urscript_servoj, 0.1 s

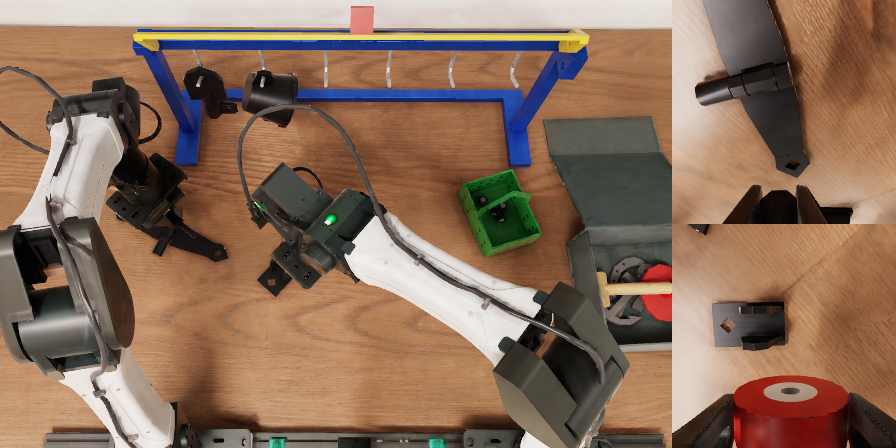R joints 51 109 85 -47 1 1, 280 74 119, 21 21 -96, 74 -67 2, 53. L joints 8 114 88 -70 7 -42, 344 285 90, -11 -14 -98, 79 -62 0, 15. Camera 42 35 898, 34 -1 -94, 0 -100 0
servoj([0.8896, 1.9008, 1.4766, -0.8257, 0.0183, 0.0259]) # right
rq_move(113) # right
servoj([0.1366, 1.9914, 1.5291, -1.2264, 0.1241, -0.7366]) # left
rq_move(214) # left

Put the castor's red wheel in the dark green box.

servoj([0.7696, 1.7019, 1.2770, -0.8371, 0.0789, 0.0271]) # right
rq_move(220) # right
servoj([0.0384, 1.9088, 1.4495, -1.1904, 0.1001, -0.7194]) # left
rq_move(255) # left
